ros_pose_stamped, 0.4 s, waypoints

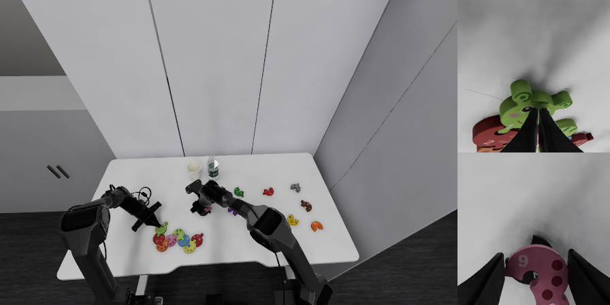R 377 72 49, 25 22 -94, 63 -77 -1, 50. L 303 268 27, -19 -51 -84, 67 -69 27, 0. Camera -81 -15 880, 69 -4 -72, -5 -100 1
right_pose: {position: {x: 0.3772, y: 0.0717, z: 0.0493}, orientation: {x: -0.929, y: -0.331, z: -0.157, w: 0.062}}
right_gripper: {position: 0.0498}
left_pose: {position: {x: 0.3030, y: 0.2683, z: 0.0265}, orientation: {x: 0.901, y: 0.329, z: -0.183, w: 0.216}}
left_gripper: {position: 0.0000}

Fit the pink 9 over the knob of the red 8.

right_pose: {position: {x: 0.3240, y: 0.0332, z: 0.0536}, orientation: {x: -0.964, y: -0.208, z: -0.162, w: 0.047}}
right_gripper: {position: 0.0392}
left_pose: {position: {x: 0.3012, y: 0.2697, z: 0.0228}, orientation: {x: 0.902, y: 0.329, z: -0.183, w: 0.210}}
